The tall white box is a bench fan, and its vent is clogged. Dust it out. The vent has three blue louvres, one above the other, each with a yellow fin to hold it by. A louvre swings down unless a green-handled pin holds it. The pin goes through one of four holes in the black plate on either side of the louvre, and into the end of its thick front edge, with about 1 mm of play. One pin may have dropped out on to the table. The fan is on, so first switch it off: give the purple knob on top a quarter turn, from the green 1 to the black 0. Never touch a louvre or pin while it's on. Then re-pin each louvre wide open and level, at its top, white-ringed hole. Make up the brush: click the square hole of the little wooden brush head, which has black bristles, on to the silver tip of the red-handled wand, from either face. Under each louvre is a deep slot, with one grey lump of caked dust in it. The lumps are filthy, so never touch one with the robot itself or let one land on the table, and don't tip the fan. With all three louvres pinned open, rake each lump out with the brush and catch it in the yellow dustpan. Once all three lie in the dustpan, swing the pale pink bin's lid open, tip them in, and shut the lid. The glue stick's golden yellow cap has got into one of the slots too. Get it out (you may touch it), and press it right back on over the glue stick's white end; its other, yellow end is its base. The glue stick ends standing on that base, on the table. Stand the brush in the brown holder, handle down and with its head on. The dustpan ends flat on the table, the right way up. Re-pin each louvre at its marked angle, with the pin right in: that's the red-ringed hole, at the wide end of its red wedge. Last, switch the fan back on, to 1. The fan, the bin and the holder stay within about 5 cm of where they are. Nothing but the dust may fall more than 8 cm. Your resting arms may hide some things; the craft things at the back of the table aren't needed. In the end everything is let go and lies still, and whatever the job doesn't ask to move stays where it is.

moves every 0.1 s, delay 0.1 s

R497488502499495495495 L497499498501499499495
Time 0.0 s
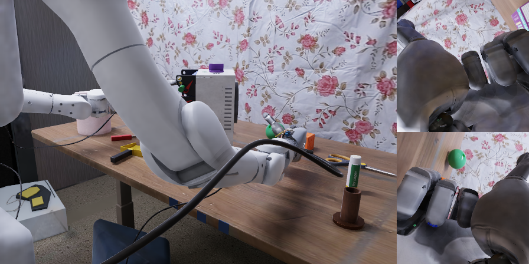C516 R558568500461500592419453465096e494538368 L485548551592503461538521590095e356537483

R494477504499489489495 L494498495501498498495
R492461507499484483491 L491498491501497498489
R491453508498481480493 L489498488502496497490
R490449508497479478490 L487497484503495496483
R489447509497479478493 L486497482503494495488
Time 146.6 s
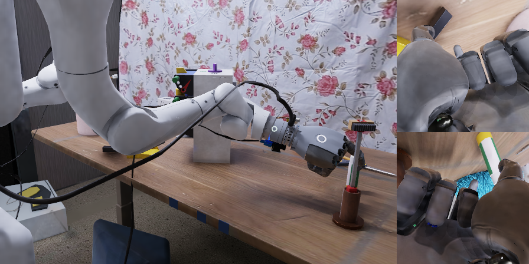C516 R589578447557575533450500587045e464541404 L429582521480598506506495600041e349545441

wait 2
R506508504 L502511501
R512516508 L504522501
R515520510 L503528499
R515519509e522495504 L502528498
R513516508e521495502 L500523498e502500490
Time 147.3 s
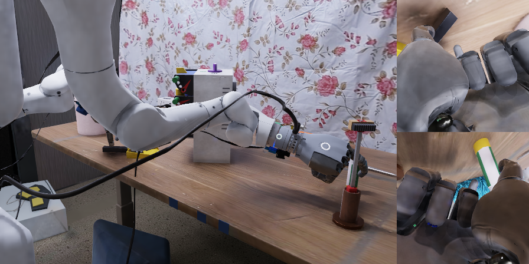C516 R593585449557575533450499587045e468539406 L430589522480598507506494600041e350545440

R513511506 L498520498e502500490
R507505507 L498512498
R502502502 L498505499
R500499501500499500460 L500500500500500500460
R500499500500499500460 L500500500500500500460
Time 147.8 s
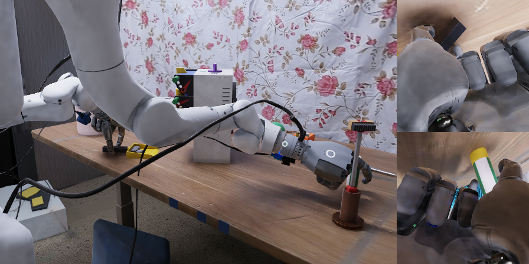C516 R597589451557576533450500587035e474537407 L430595522480598507506494600028e350545438

R500500500500500500478 L500500500500500500489
R499501501500500500478 L500500499500500500489
R499500501500500500478 L500500499500500500489
hold
hold
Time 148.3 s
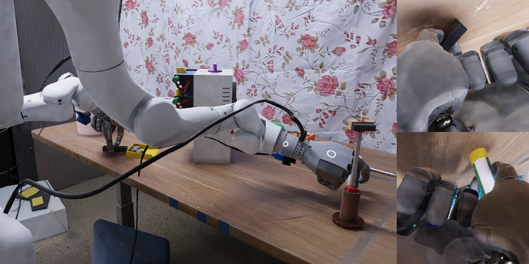C516 R597589451557576533450500587025e474538407 L430595522479598507506494600015e350545438

R499500502
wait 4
R500490501 L500484500499500495490
R500480500 L499467501499501490490
R486477502500492499490 L484454517501503491490
R471482504500484499490 L471451529501505494490
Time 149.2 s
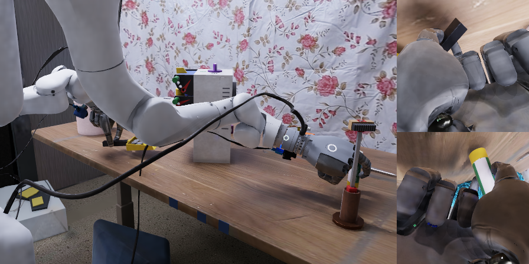C516 R597584452556576534449500586025e473539404 L430588521488599504507497600015e345543438

R458496500499479499490 L459451539502506498490
R453504500498477499490 L454454543503507500490
R451508499498476499490 L449457543503507501490
R451507499499476499490e485507426 L447457544504507501490
R452506498499477500490e490500428 L444460543504508502490
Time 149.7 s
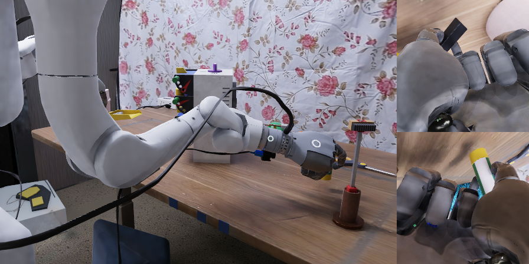C516 R579581453541575552421501562025e462547377 L413568536494600503522498598015e326532449

R452505498498476500490 L441462542504509502490
R451503499499476500490 L437466541503509502490
R451504498499477500490 L436468540503510501490
R452504496499477501490 L435471539503509501490
R452503495499477501490 L435474539502509501490
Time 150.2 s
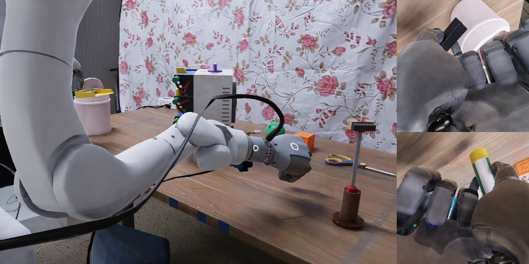C516 R556582455517575564403501525025e459544346 L388553552495600507542496591015e312518455

R453502494498477500490 L437479540501508501490
R452503495498477500490 L438482542501507501490
R452503495499477500490 L442488543501506500490
R452503495499477500490 L445490546501504500490
R452505494499478500490 L453494553501500499490
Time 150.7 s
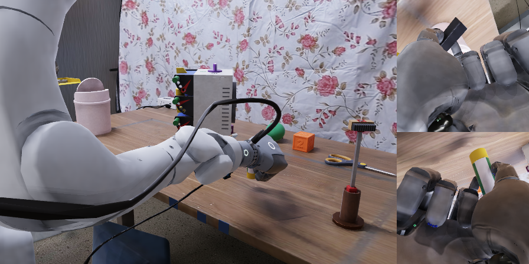C516 R532581455490574566401501484025e462533326 L359546570495600508556496582015e309503470

R454507494498478500490 L461497558501496499490
R460509495498481500490 L480504560500492499490
R467509496499484500490 L495506563500490500490
R478513497499490501490 L515509557501493501490
R486518497499495501490 L525511549501497503490
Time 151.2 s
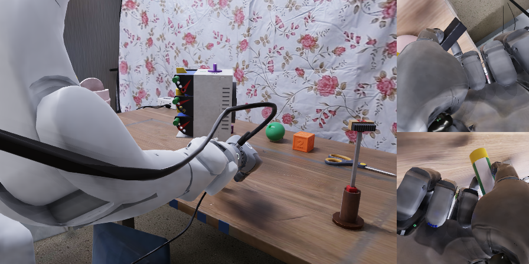C516 R513583454470575559412502453025e468526319 L349548599495599509549494587015e321490494

R493516499 L526510533500500503490
R496512500 L522504527501501502490e531502528
R498506500 L516496519
R498502500 L514490510502500497490
L505492505
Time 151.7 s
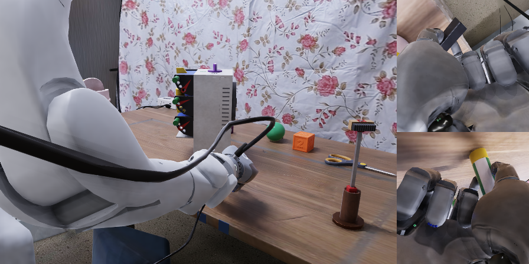C516 R511588454468575558413501451025e469526320 L357552611491599510549496587015e334488506

L501497501
L500497501
L500497501
L501497502
L501496502
L501496501
L501497501
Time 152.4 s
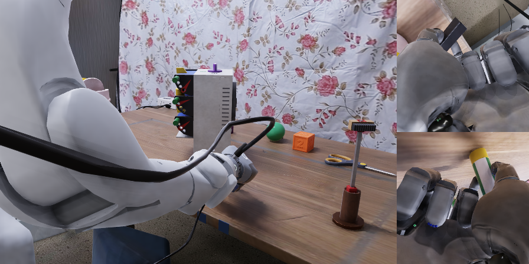C516 R510589454468575558413501451025e469526320 L358552612491599510549496587015e334488506

L500497501
L500496502
L500496502
L501496502
L501497501
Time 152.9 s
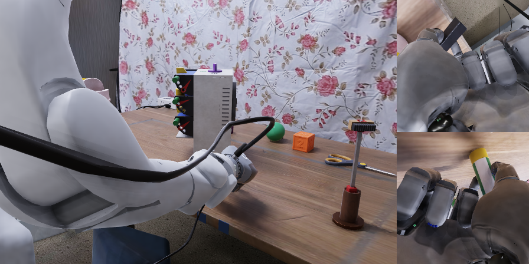C516 R510589454468575558413501451025e469526320 L358552612491599510548496587015e334488506

L501497501
L501497502
L501496502
L501496501
L501497501
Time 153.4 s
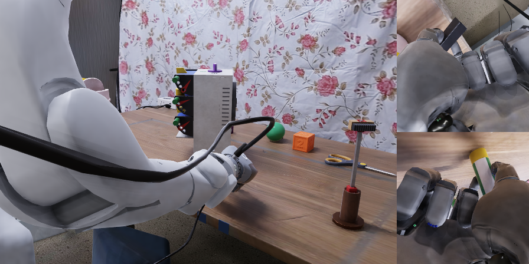C516 R510589454468575558413501451025e469526320 L358552612491599510549496587015e334488506

L500497502
L500497502
L501496501
L501496501
L501496502
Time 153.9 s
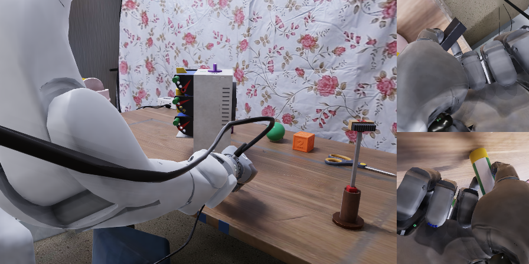C516 R510589454468575558413501451025e469526320 L358552612491599510549496587015e334488506

L500496502
L500497501
L500497501
L501497501
L501496502
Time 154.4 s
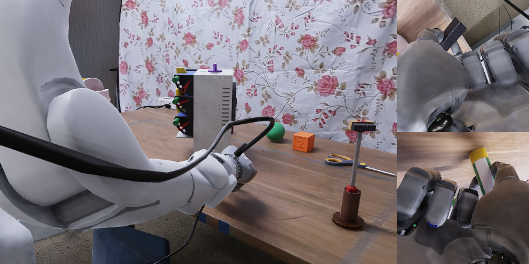C516 R510589454468575558413501451025e469526320 L358552612491599510549496587015e334488506

L501496502
L501496502
L501497501
L501497501
L501497501
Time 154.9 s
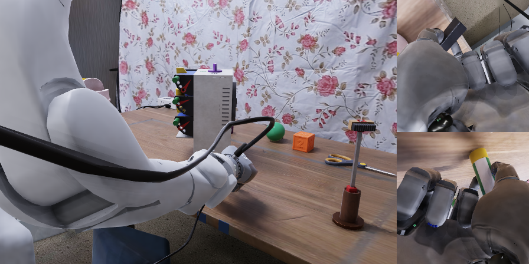C516 R510589454468575558413501451025e469526320 L358552612491599510549496587015e334488506

L501496502
L500496502
L500496502
L500497501
L501497501
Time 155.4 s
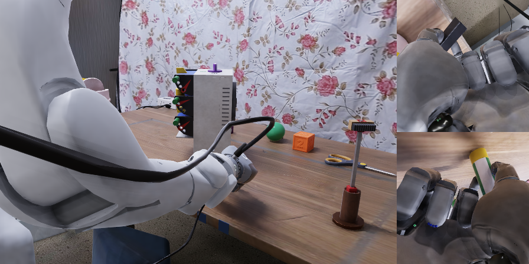C516 R510589454468575558413501451025e469526320 L358552612491599510548496587015e334488506

L501496501
L501495502
L501496502
L501496502
L501496502
L501496502
L500497502
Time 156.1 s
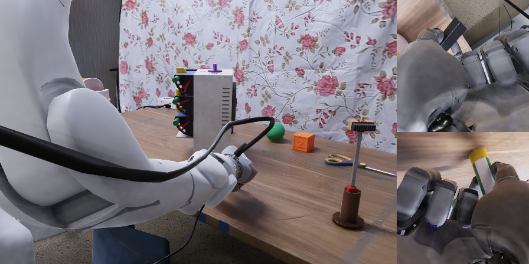C516 R510589454468575558413501451025e469526320 L358552612491599510549495587015e334488506

L500497501
L501497501
L501497501
L501496502
L501496502
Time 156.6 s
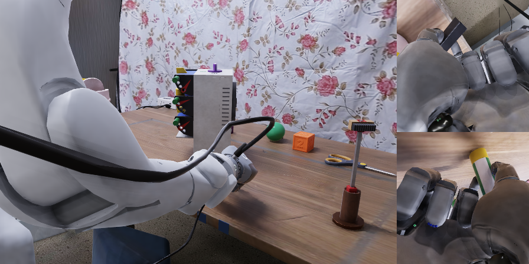C516 R510589454468575558413501451025e469526320 L358552612491599510549496587015e333488506

L501496502
L500497501
L500497501
L503491497504500506490
L506485493507500513490
L510480487510501520490e464512463
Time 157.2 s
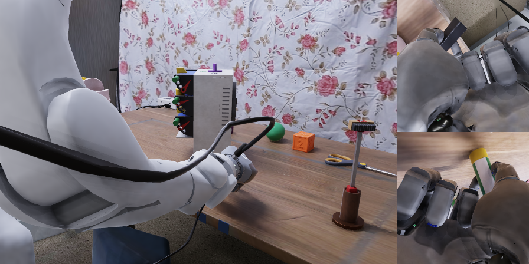C516 R510589454468575558413501451025e469526320 L358550612487598513548495588015e330489503

L513476485512501522490e471518467
L515470489512501517490
L515471493511501513490
L512480494508501511490
L511485494507501509490
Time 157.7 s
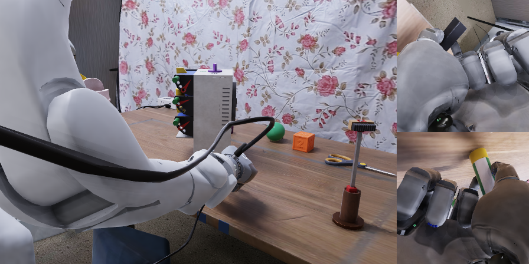C516 R510589454468575558413501451025e469526320 L362541607457586528549496587015e320494492

L509485496507501509490e499507497
L509486495506501509490
L511485496506501509490
L511485496507501509490
L511488495507501510490
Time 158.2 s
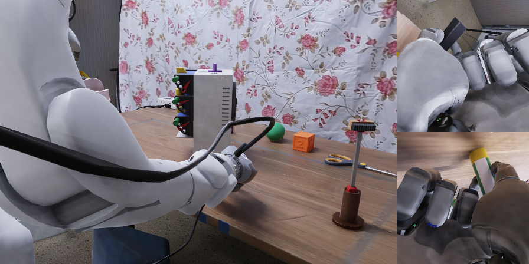C516 R510589454468575558413501451025e469526320 L365534605443573538550495586015e319495491

L512489494506500510490
L513490493506501510490
L513489494506501509490e504504503
L511491494505501509490e505505503
L512490495505501507490
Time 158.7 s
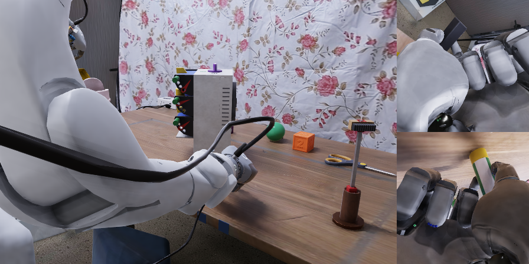C516 R510589454468575558413501451025e469526320 L369529602432558545551494586015e320495491

L508493498503501504490
L504496500
L501495502502500501490
L501493502503500503490
L502494502502500503490
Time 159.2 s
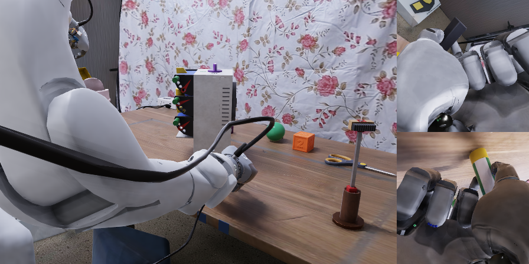C516 R510589454468575558413501451025e469526320 L371527602429551547552494585015e320495492

L503495502502500503490e504505503
L501495501e504506502
L503497500
L501497501
L501497501
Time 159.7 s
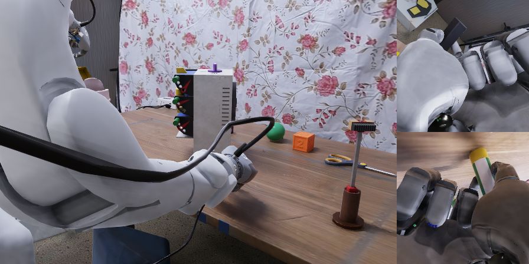C516 R510589454468575558413501451025e469526320 L372526602427548548552494585015e321496493

L501497501
L501497501
L500497501
L500497501
L500498501
L500498501
L500498501
L500498501
L500498501
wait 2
L490502509496500493490
L480505517492500486490
L463506522488498480490
L455509521485499476490
L454507492486500481490
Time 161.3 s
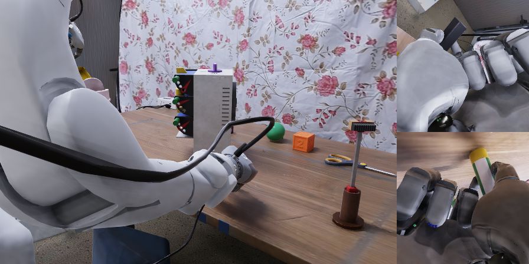C516 R510589454468575558413501451025e469526320 L365530608440569541553495585015e321497492

L457506463487501488490
L468511447489504491490
L472515444490503491490
L484524444491501491490
L492530446492498491490
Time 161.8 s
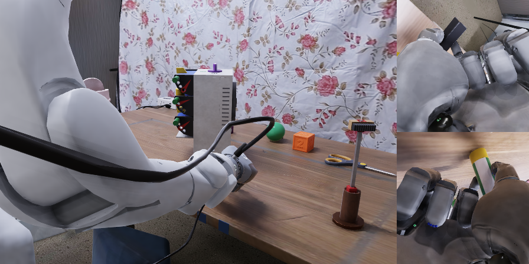C516 R510589454468575558413501451025e469526320 L349536588459587526556502583015e316503481

L506539450494496492490
L514543455495494494490
L524547459496494494490
L528549462497494494490
L534550465498494493490
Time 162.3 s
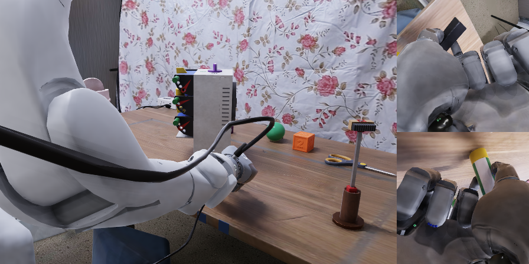C516 R510589454468575558413501451025e469526320 L354555566469594515548502588015e316520461

L537549467499495492490
L542549472500495492490
L543549476500494492490e535529463
L547545483499494492490
L548541490499494493490
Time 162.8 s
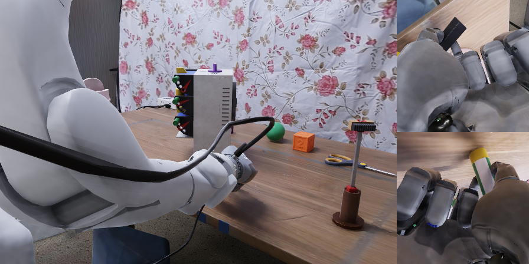C516 R510589454468575558413501451024e469526320 L370580554478597512537497593015e328535442

L539533495499495495490
L530528495499497496490
L515521498
L507517498
L502509499
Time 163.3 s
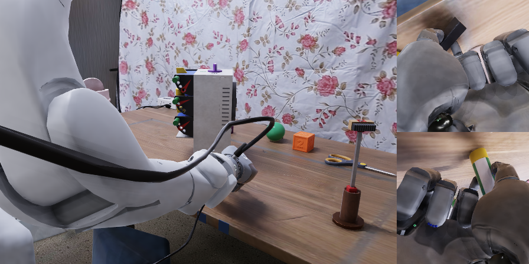C516 R510589454468575558413501451024e469526320 L383594552482598510531496595015e340541437

L501504498
L501502498499500500529
L501502498499500500529
L501502498499500500520
L502502498
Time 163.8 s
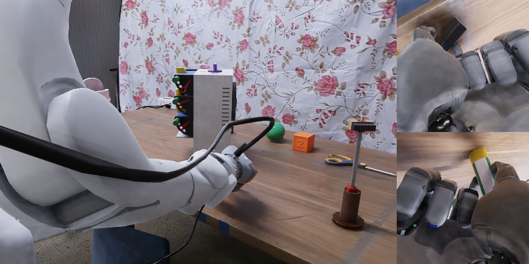C516 R510589454468575558413501451024e469526320 L383595552482598510531496595037e340541437

L502501498
L501501498
L501501499
hold
L501501499
L501501499
L501501498
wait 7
L500484498500501499506
L501468496499502499506
L492450493496507495518
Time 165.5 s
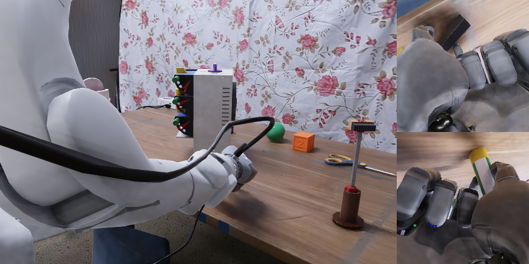C516 R510589454468575558413501451024e469526320 L384592550484598508532497595041e338540438

L485441488493511490516
L468438497493510489528
L463442503493509486522
L464448517495506486522
L467454526496502486513e473470535
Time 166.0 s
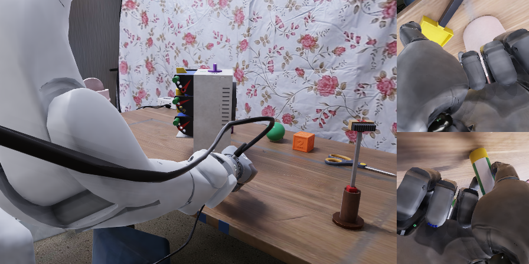C516 R510589454468575558413501451024e469526320 L379563546510599495549499587080e324531449

L477466524498500489511
L483478518499500493506
L492491509499500497500
L495496506
L498499502
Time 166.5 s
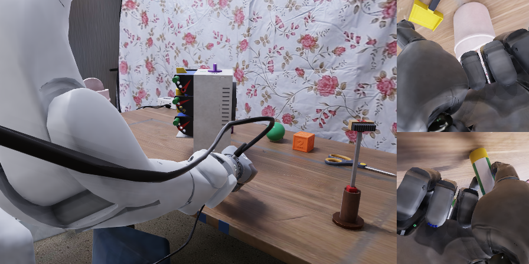C516 R510589454468575558413501451024e469526320 L371550554524597491551495586093e317523459

L499499502
L499499502
L499498502
L499498502
L499499502
L499499502
L499498502
L499498502
L499499502
L499499502
L499498502
L499498502
L499498502
L499498502
L499498502
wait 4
L503488511500499495500
L505476522500498490500
